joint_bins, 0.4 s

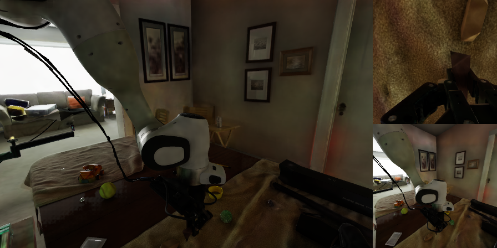R joints -3 26 -11 -132 9 156 -20, 500 -141 46, -1 -1 -100, 0 100 -1, 21. Camera 203 -467 487, 63 73 -26, 76 -65 -2

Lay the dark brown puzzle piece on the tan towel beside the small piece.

126 131 130 129 128 131 127 1
